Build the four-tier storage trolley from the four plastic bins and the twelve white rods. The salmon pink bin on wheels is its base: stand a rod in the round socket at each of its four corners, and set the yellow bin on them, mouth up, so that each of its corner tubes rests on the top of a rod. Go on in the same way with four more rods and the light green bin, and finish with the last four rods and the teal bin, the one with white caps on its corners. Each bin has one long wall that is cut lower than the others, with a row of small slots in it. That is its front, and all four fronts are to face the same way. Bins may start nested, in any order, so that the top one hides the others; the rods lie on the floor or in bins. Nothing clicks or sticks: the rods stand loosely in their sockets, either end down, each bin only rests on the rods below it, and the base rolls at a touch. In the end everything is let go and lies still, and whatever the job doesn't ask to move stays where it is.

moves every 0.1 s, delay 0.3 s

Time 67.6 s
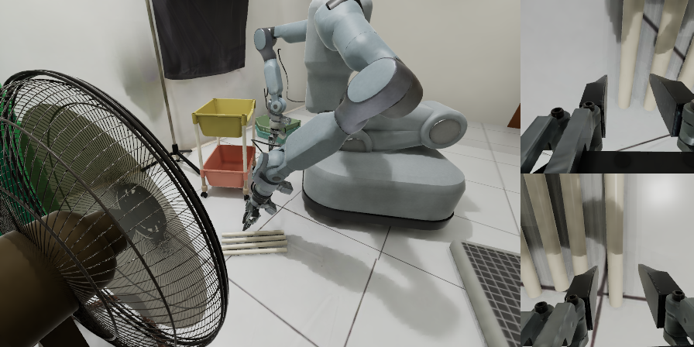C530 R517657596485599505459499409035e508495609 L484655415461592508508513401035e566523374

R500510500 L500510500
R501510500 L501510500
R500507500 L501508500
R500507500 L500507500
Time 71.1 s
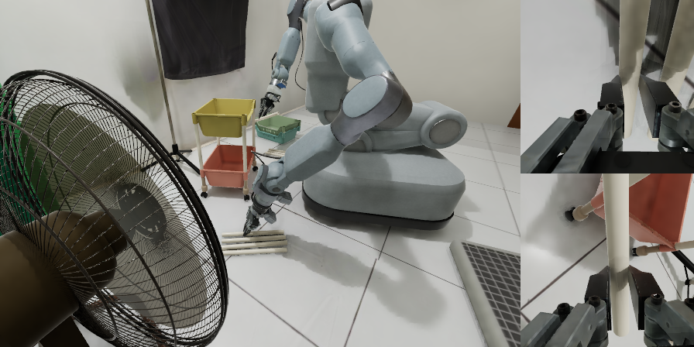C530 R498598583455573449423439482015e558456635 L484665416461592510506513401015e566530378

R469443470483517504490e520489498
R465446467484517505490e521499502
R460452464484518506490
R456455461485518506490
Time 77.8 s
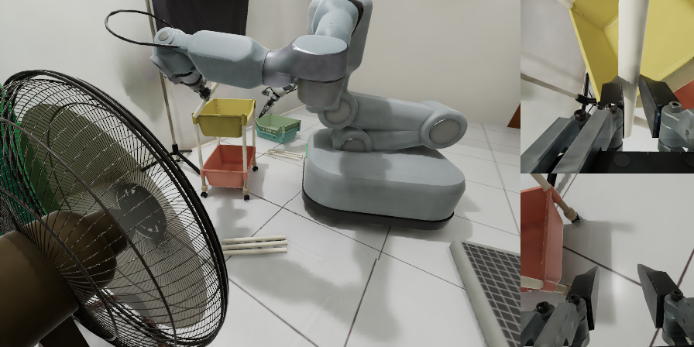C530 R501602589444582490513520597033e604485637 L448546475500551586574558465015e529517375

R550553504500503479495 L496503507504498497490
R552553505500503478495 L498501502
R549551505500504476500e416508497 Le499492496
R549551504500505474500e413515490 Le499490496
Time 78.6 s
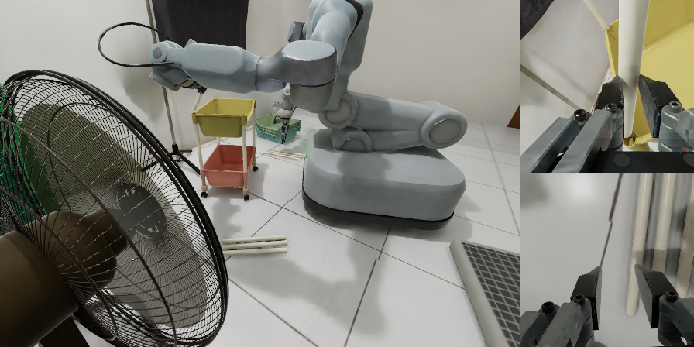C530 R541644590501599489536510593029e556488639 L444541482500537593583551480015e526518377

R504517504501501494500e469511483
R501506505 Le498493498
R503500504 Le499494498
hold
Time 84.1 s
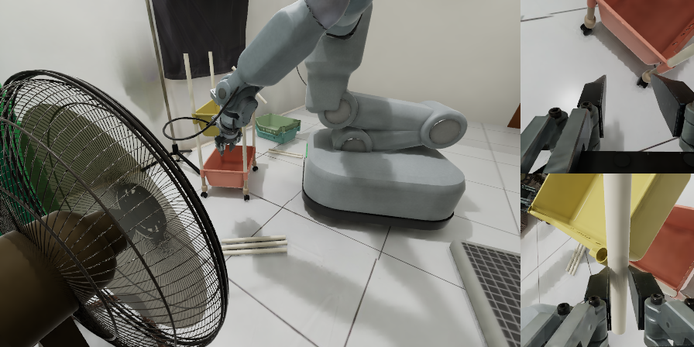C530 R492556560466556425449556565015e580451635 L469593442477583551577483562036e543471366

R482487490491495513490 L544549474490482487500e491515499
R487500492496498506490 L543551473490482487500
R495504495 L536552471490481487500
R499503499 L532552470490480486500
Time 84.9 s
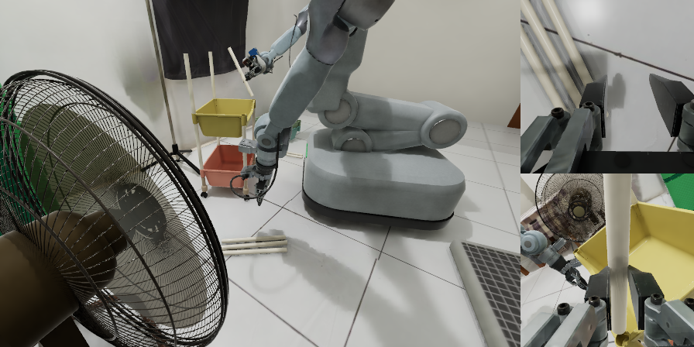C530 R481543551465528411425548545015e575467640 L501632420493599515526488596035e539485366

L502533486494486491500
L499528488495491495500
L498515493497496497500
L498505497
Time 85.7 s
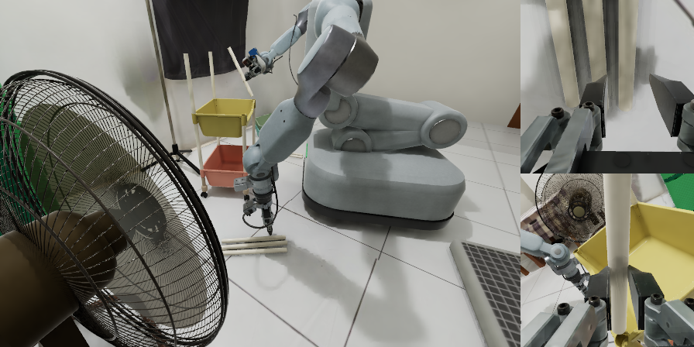C530 R481543551465528411425548545015e575468641 L509656410516599500493501600035e538511370

R510507498 L491516501500500501495
R508508498 L494519500
R503506498 L498518498
R501506499 L501515497
R500506500 L502513499
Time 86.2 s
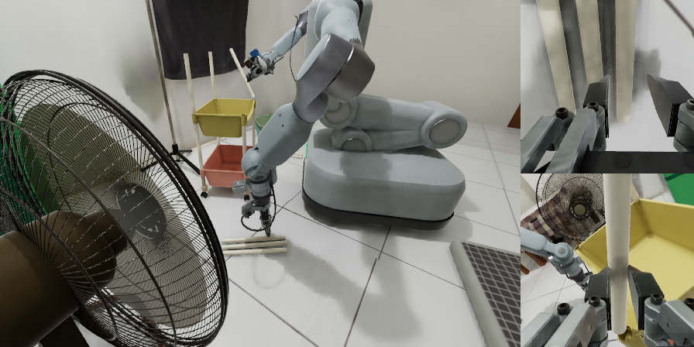C530 R483544551465528410425548544015e576468641 L507660410515599500493501600031e538514371

R499504501 L501508499
R497502501501500501490 L501504499e492499501
R499500500503498506490 L500501499500500500477e491496500
R502500499504497510490 L500500498499500500477
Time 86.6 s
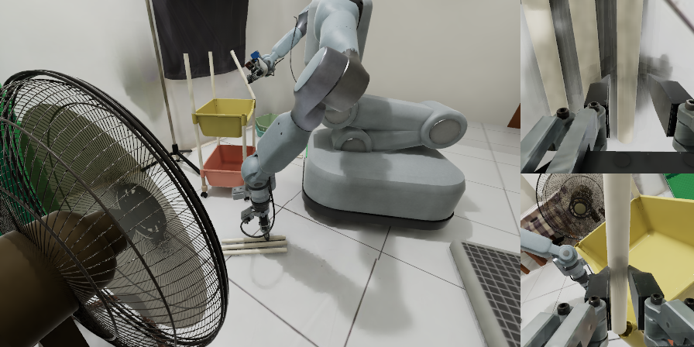C530 R484546550465528410425548544015e575469641 L506665410515599500492501600030e537518373

R505499498505497513490 L501500498500500499484
R508498496506496514490 L501500499500500499493
R509498494505496515490 L500500499500500500493
R508499495504496514490 L500500500500500500493
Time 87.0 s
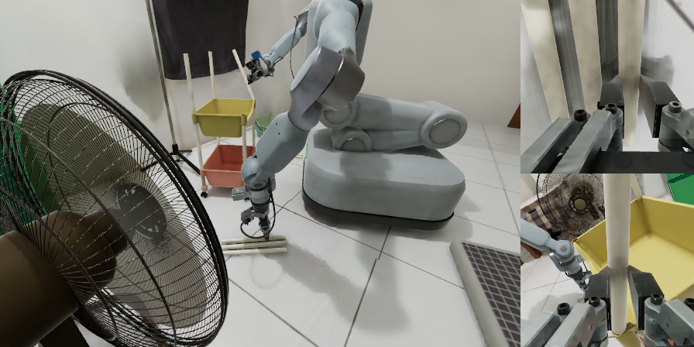C530 R484547550466529411418538544015e576469641 L506666410515599500492501600015e536518373

R508500496503497511490
R506501497503498509490e516514501 Le493496500
R505502497503499508490e515514500 Le492496500
R505501497503499508490
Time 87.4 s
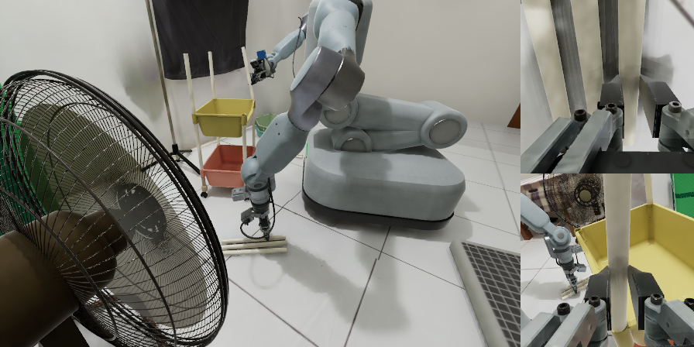C530 R488547549466528410410518540015e581473641 L506666410515599500492501600015e535518373

R506501497503498508490
R503500497501499505490
hold
hold
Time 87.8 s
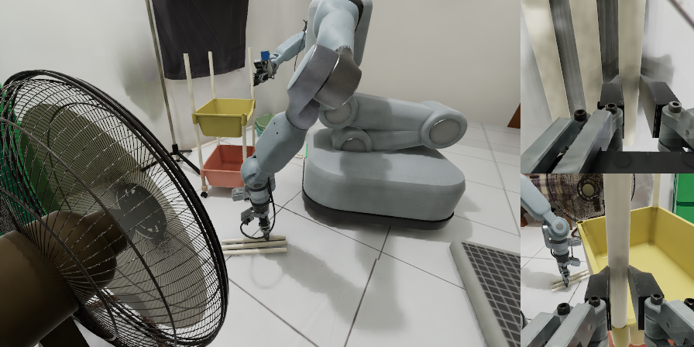C530 R490548548465529411408505538015e587478641 L506666410515599500492501600015e534517374

hold
hold
hold
R501506500501499501490 L499489502
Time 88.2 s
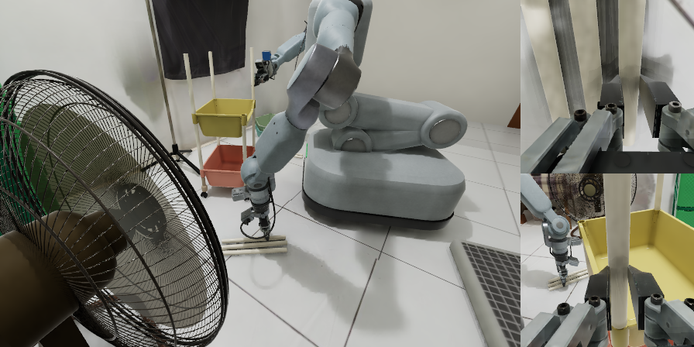C530 R491548547465528411407502537015e588479641 L506666410515599500492501600015e534517374

R502512499501499503490 L497478504
R502511500501500502514 L490464514504503503490
R502508501500500500505 L485455522509507506490
R499502501500500500523 L483448527514511509490
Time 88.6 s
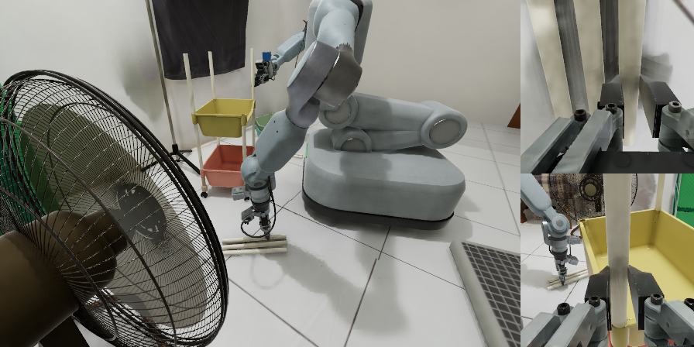C530 R491548547465528411407501537015e587477641 L507665409516599500492502600015e534516373

R499501502501500500518 L482445531517513511490
R500500504500500500513e511510500 L481443532517513511490
R502499505e514513500 L481443533517512510490
R502503516 L480443533516511510490
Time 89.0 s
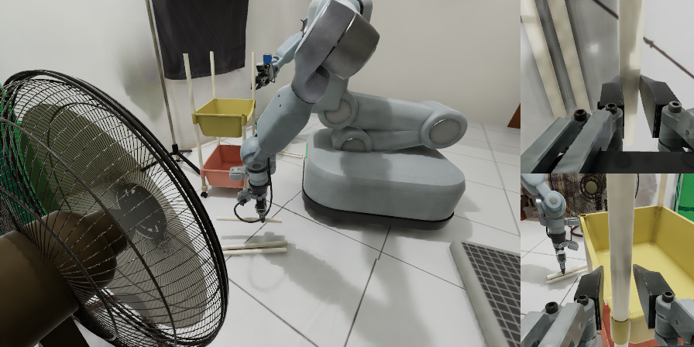C530 R491551547465528411407499536031e583475641 L501645417507599513503487599015e536500368

R502505525 L480443530515511510490
R497522537501504498500 L481442530516511509490
R493535544502506496500 L480442529515510509490
R493546547504512489500 L480443528515510510490
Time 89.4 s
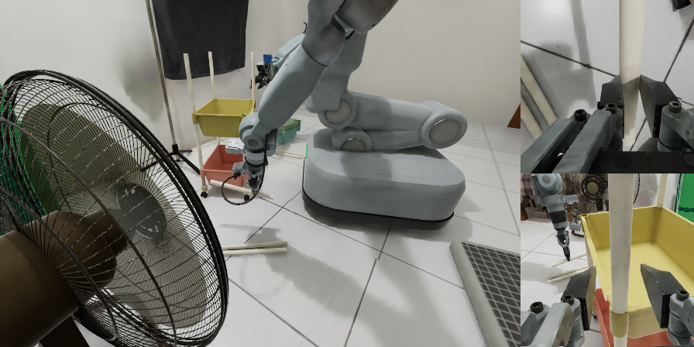C530 R492551550465527410407499536038e587479641 L494622429497593536523466591015e540482366

R493548547505519484500 L481442530515510510490
R495544546504522484500 L481443528515509510490
R493537546503522485500e544538486 L481442529515509511490e503482503
R495536552506522485500 L482443529515509511490e501486503
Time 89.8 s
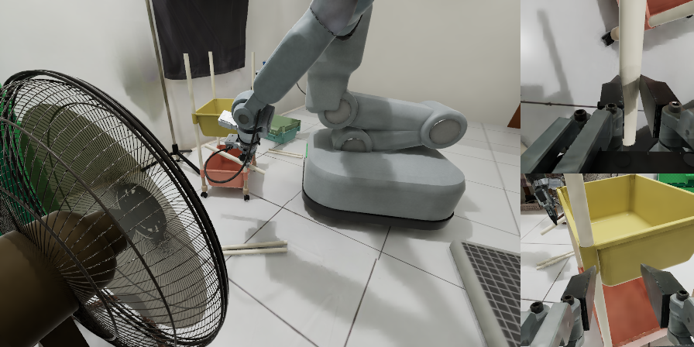C530 R490565567458535416412507547038e588480641 L487599441493582557541450577015e544471366

R500539556507521485500 L484444530516510511490
R504537558507521486500 L485446532517510512490
R507537561507522486500 L482446532517509513490
R511536561507522487500 L485451533518509513490
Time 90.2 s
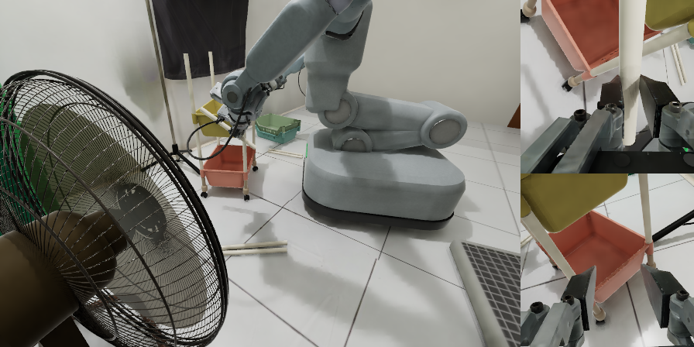C530 R489582587444552435435521573038e607495636 L480575454491565575558442557015e546465367

R512534562508522487500 L486455531519510513490
R514533562508522488500 L488466527518510513490
R516532561509522489500 L488472524518509514490
R519532559509523489500e511512492 L491487518515507511490
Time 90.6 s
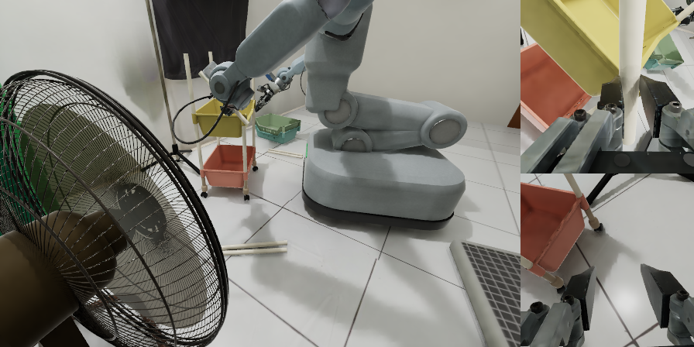C530 R492598611440569460465522591038e614498632 L475554467493542591574441532015e545471366

R520530555508524489500e507513493 L493499513511505509490
R520528551508524491500 L495503506505502505490
R521527548509523492500 L498502501
R522527541508524492500
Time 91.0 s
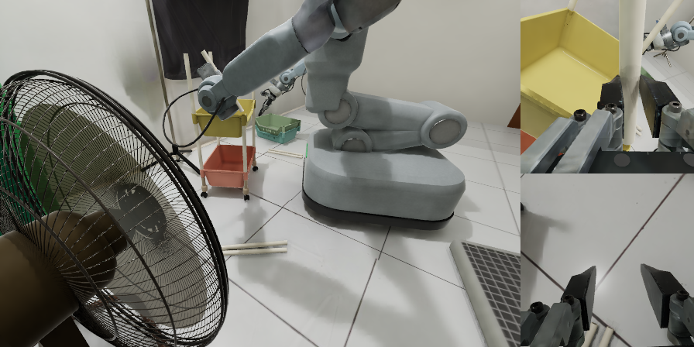C530 R498609634443581486495514599038e617500630 L472545476500520598585449511015e540484366

R519525537508525492500e491513501
R516523529507524493500e486514503
R515521527508523493500
R512522518506521495500
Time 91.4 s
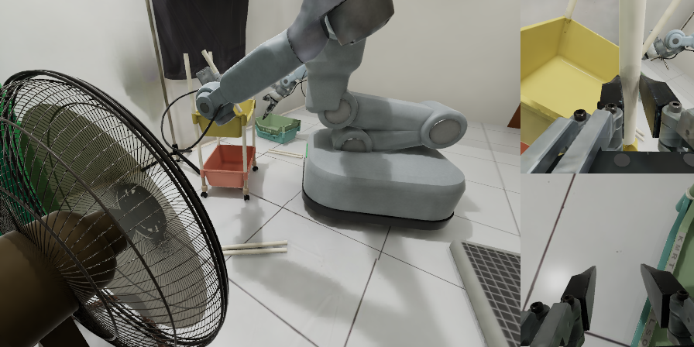C530 R508622656456588519536498593038e619509627 L471545478500515599588452507015e538488366

R508522512504518497500e486528495
R503513506502510498500e488511501
R501504503
hold
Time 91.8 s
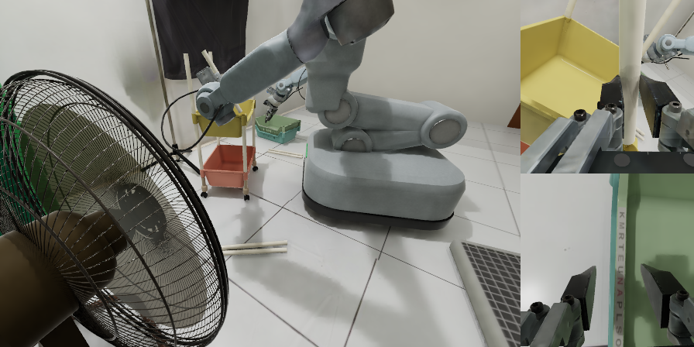C530 R514631666473588539563485576038e614518626 L471545478501516599588452507015e538488366

hold
hold
R503508502 L507501500
R505516502 L515502499499500500490
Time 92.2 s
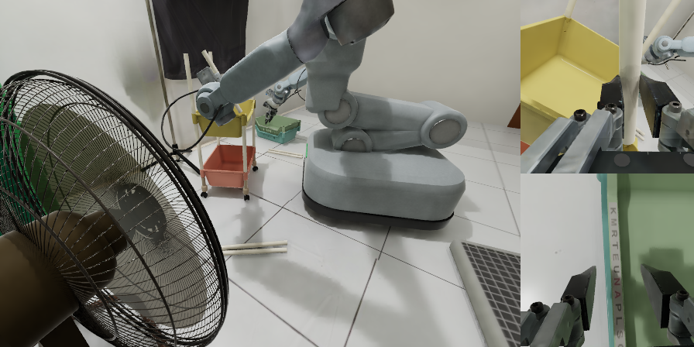C530 R514633667476588542567483573038e612521626 L471545478501516599588452507015e539488366

R504521501 L514504501
R503521501e494504501 L508505502
R502520503500500501493e493503502 L503505502
R503520503500499500493 L502505501
R503518502499500500487 L500504500
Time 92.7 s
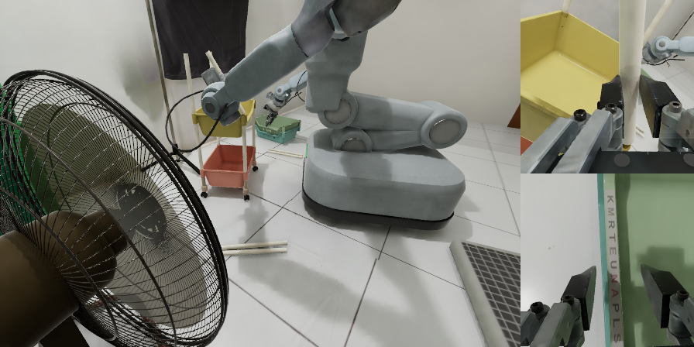C530 R516637668477588542567483573038e611523625 L474546477500517599588453508015e540485366

R501516501499500500490 L499503500500500501490
R500510502500500500481 L501501501500501506490
R500506500500500500486 L503500501500502510490
R499502500500500501479 L506499501501502513490
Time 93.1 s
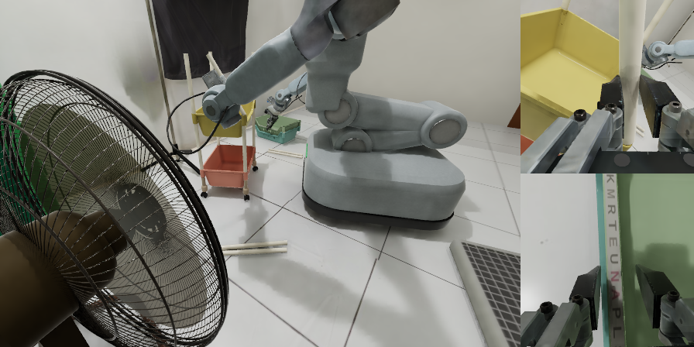C530 R517646669476588541566484573028e609525625 L475548477500517599588453508015e539486366

R499501499500500501486 L509499501501503515490
R500501499500500500494 L512501502500503516490
L511501502500502514490
Re497496503 L510501502500502510490
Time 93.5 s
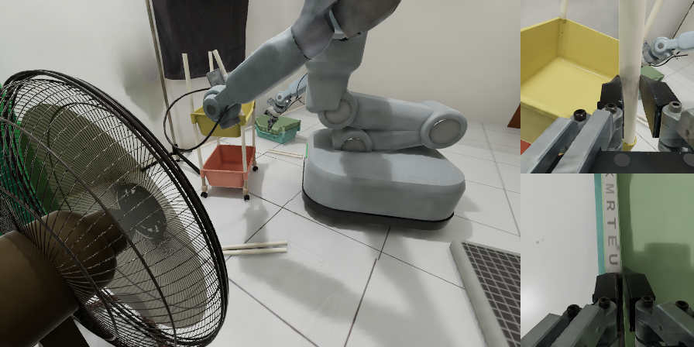C530 R517648669476588541566483573004e608527624 L476548477500516599595468505015e540485366

Re497496504 L509502501500502509490
L509502501501502509490
L509503501501502509490
L508503501500501507490
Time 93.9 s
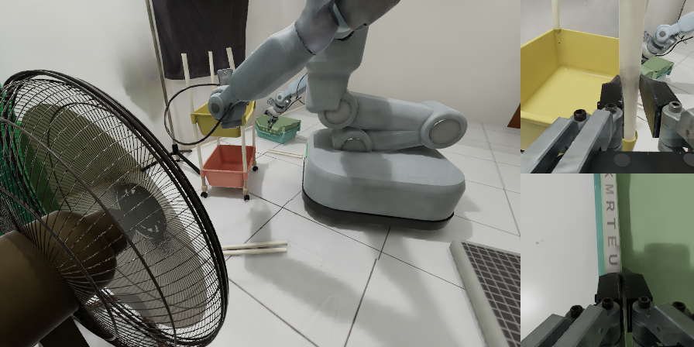C530 R517648669476588542567483573003e608526625 L479548477500517599599488502015e541482366

L505502501500501503490
L503501502
L502500501
hold
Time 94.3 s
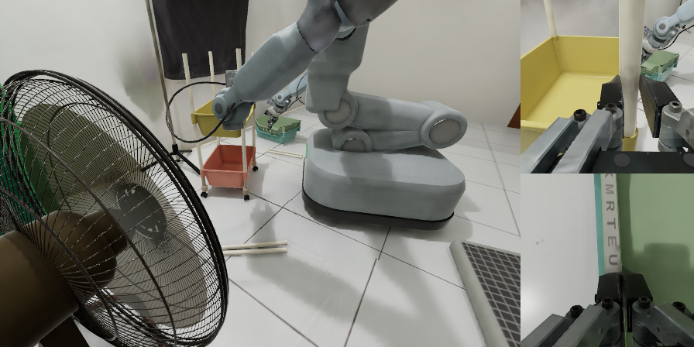C530 R517648669476588542566483573003e607526625 L481549477500516599600500501015e541481366

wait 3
R501498500 L501505501500500501490
R502494502 L502511501500500503490
R503487503 L502511500500500502514
R504482504 L501507499500500500506
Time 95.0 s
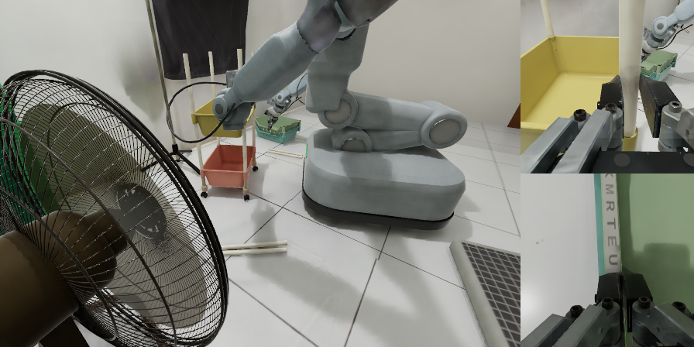C530 R517648669476588542566483573003e607526625 L482549477500516599600500500015e541481366

R500474505 L499503499500500500524
R498468504 L500502499500500500518
R495459501 L501501497500500500514
R493452498 L501500495
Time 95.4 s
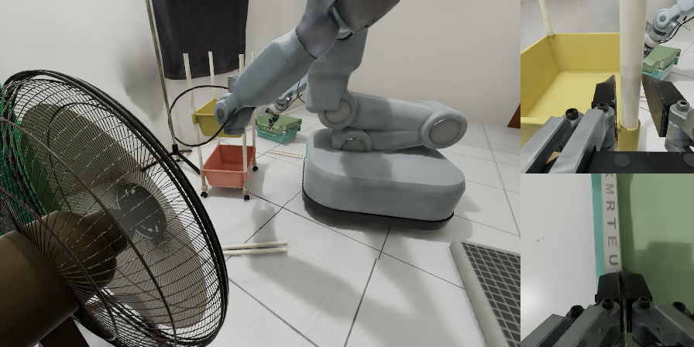C530 R518643669477589540567484573003e609520627 L483552478500516599600502500024e540483366

R487461488501494501497 L500495487
R482474479501490500497 L499489480
R477484460500483499497 L499474479500497499500
R469484450500476499497 L500460481500495499500
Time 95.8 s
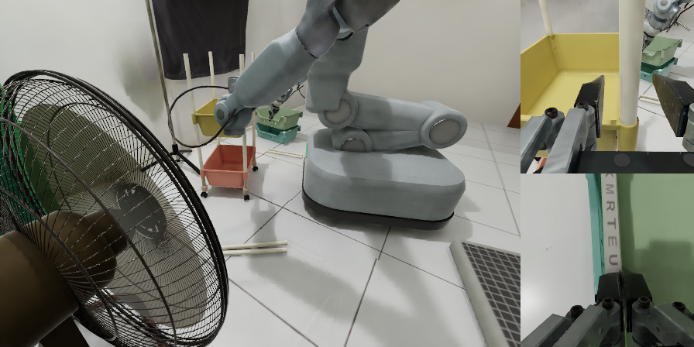C530 R517628669476588541566484573003e610509631 L483552476500515599600502499040e541481366

R465483441498475500497 L505447487501493498500
R468483440499477500497 L508440491502491497500
R467480440499478500497e479486509 L515439493502491498500
R467477440499479500497e480491508 L518439492501491498500e556448523
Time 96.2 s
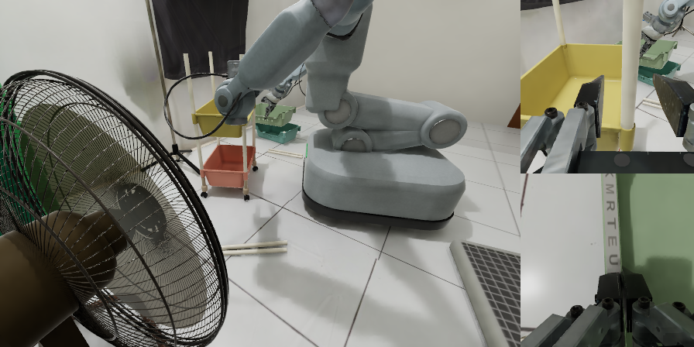C530 R509622656469589535549483586003e608502634 L482542468496515599600501504040e545470366

R469470444500479500497 L520441491500490498500e570457529
R471466443499480501497 L519439489500489500500
R474459447499480501497 L519443489498488500500
R477454450499480501497 L518446488497487501500e581481553
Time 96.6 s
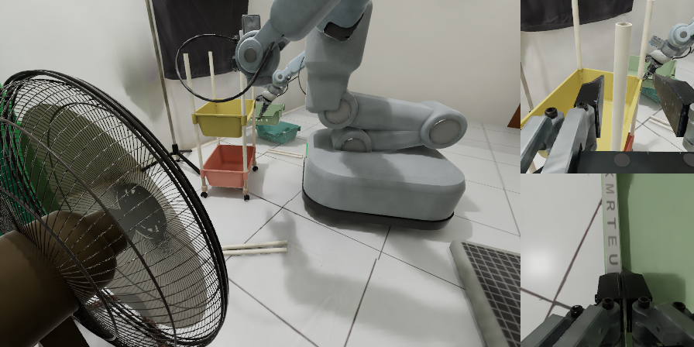C530 R496614629461590520516485598003e600497638 L486514463481514597598497520040e564443376

R483445459500481501497e476444509 L515453489496488501500e576496551
R488438465500481502497e462402506 L511457489496488503500
R496432477501482502497e463373490 L508468491496490503500
R499434475501481501497 L506476493497492502500
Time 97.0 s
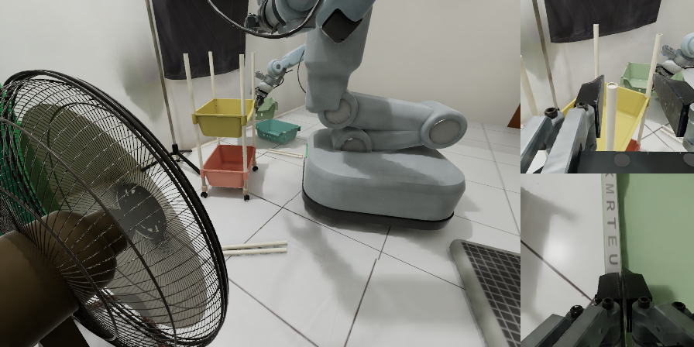C530 R488599608458591506488488599003e596490639 L493491457464517592593497537040e594430395

R507435483500484500497 L503487497499496501500e521512513
R506432489500486501497e516423457 L501496500e513516498
R507431492501487502497e524432452 L501499502
R509432494501487502497
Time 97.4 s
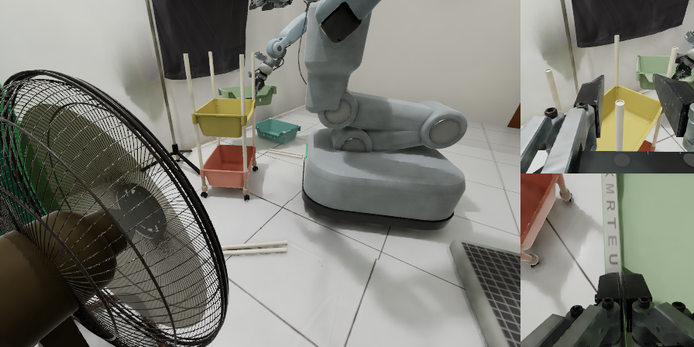C530 R487573597457590494463489592003e586451634 L496479453451520585587501550040e611430412

R509432493501487502497
R508431494501487503497 Le506512494
R507431493501487503497 Le507515493
R506431490500488503497e531484464 L500498501
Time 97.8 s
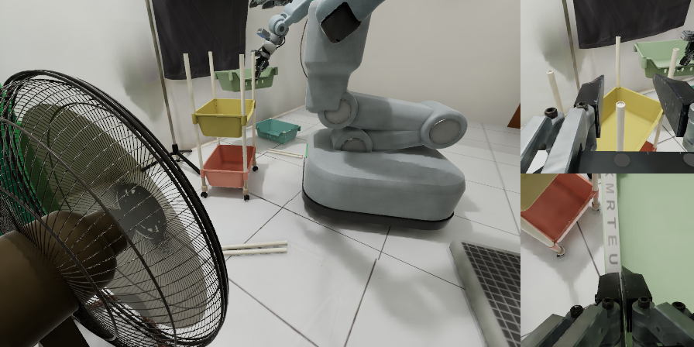C530 R492550592460590485447490584003e594428619 L496479453451519585587502550040e614433411

R505432485501487504497e526488468
R505434481501487504497
R502440470501486504497 Le505512494
R498444462501486504497 Le506514493
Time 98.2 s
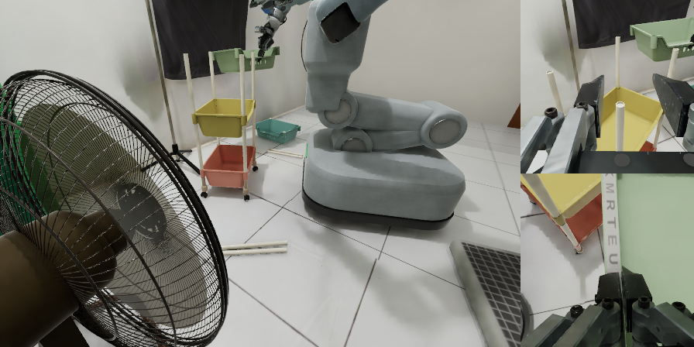C530 R497521585463590475430491571003e608419603 L496479453451519585587502550040e616436410

R494456450500485503497
R490466444501485503497
R489480438501486502497
R487487436501487502497
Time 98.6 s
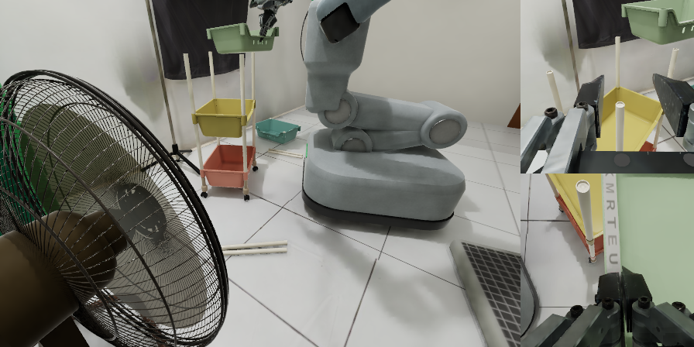C530 R500501574466589469419489557003e613417597 L496479453451519585587502550040e617438408

R484496436501487502497 Le504512494
R482500436501487503497 Le505512494
R483505439501487503497e457485491
R484507443501487502497e455487492
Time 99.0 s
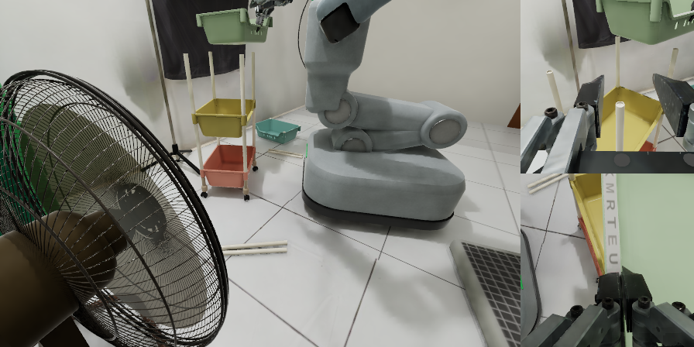C530 R495492546471588462409487538003e603411593 L496479453451519585587502550040e617439408

R486509452500489501497
R486509459500490502497
R489509472501493502497 Le503510495
R492509479500495502497 Le503511495
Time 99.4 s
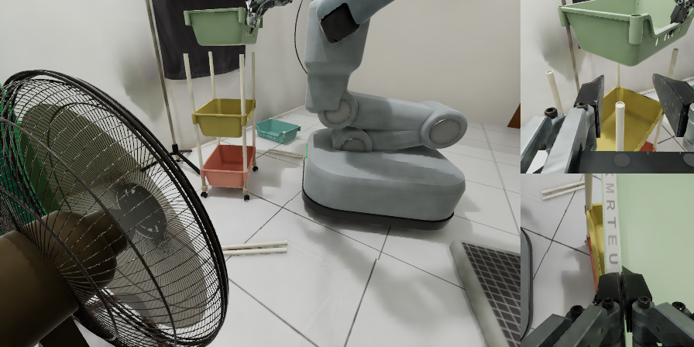C530 R489494523477588458404485521003e587405589 L496479453451519585587502550040e618442407

R494504490e488500500
R497500496e494501502
R497498499
R497498499
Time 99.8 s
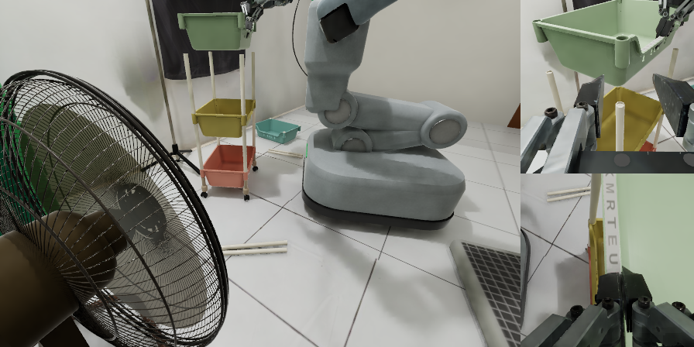C530 R486498512479588457402483512003e577402585 L496479453451519585587502550040e619444406

R497498499
R497498499
R498499499
R498499499
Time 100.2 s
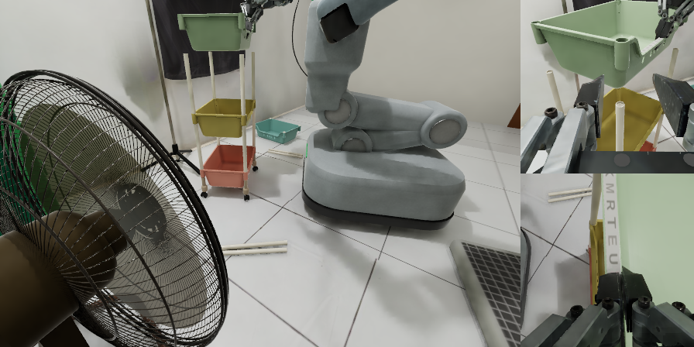C530 R486499512480588457402483512003e576403586 L496479453451519585587502550040e619444406

hold
hold
hold
hold
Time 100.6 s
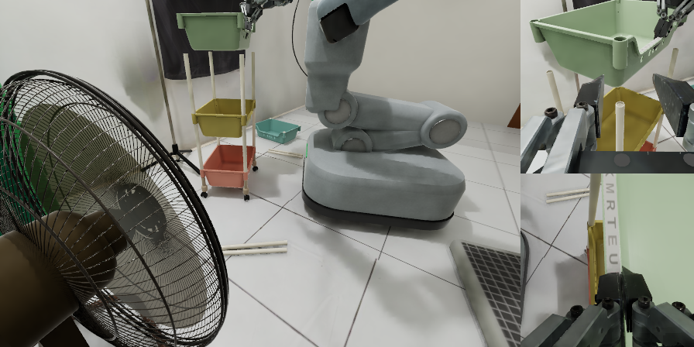C530 R485498512479587456402482512003e575403586 L496479453451519585587502550040e619444406

R501504501
R501508501
R502519502
R501526502
R503519502
R503516501
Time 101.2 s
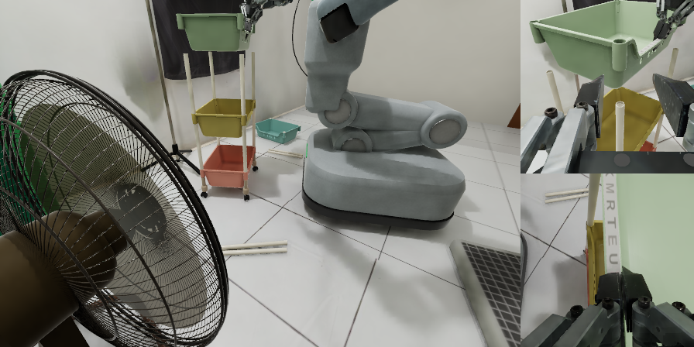C530 R485500512478587456402481512003e575403586 L496479453451519585587502550040e619444406

R501517500
R502519501e487503506
R502512501e491503506
R502509500
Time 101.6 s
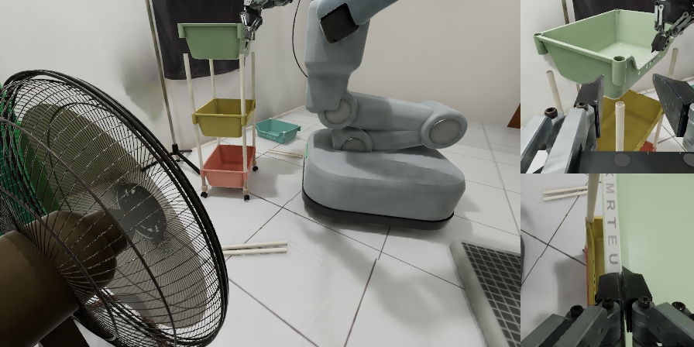C530 R485507512478587456403481512003e572403586 L496479453451519585587502550040e619444406

R501509500
R502510500
R502510501
R502507501
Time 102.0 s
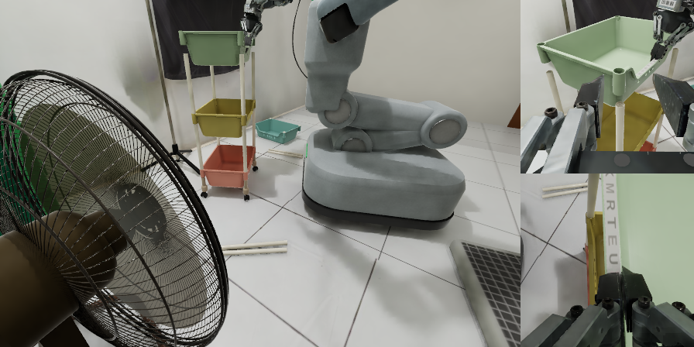C530 R485512512478587456402482512003e569404587 L496479453451519585587502550040e619444406

R501507501
R501508501
R502508501
R502505501
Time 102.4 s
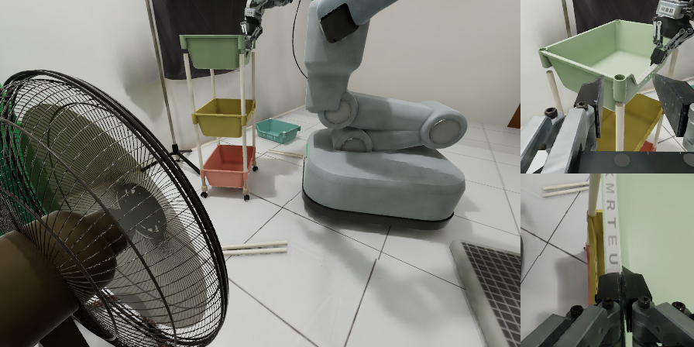C530 R485514512478587456402482512003e567404588 L496479453451519585587502550040e619444406

R501502501
hold
R501502501
hold
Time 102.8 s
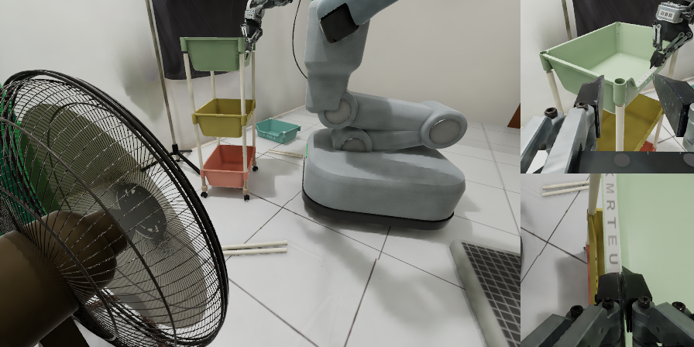C530 R485516512478587456402482512003e566404588 L496479453451519585587502550040e619444406

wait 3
R499501500 L499514496492507503500
R499502500 L498527493484514507500
R499502501 L494540486481516508500
R500503500 L493551483481516508500
R500503500501500500509 L493559482483515508500
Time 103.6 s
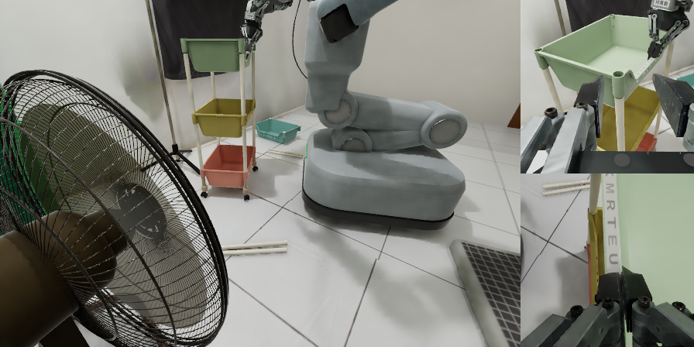C530 R485517512479587456402482512003e566404588 L497483453456525586590508543040e615445401

R500502500 L493563481485513507500
R501502500500499499515 L494564482486512506500
R502502500500500499515 L494564482487512506500
R503500500500500499525 L495565483488512505500e472527473
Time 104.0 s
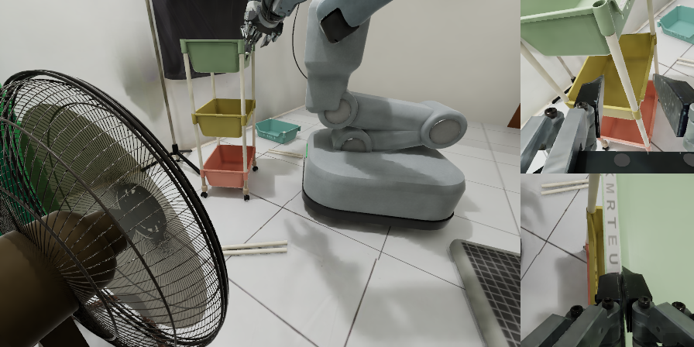C530 R485517512478587457402482512003e565404587 L494505447472544585594529516040e601447387

R502497501500500500517 L495566483488511505500e474531476
R504486502500500500510 L494564484489511506496
R507477504 L496564484489511505500
R511462511e532506517 L497565483489510505495
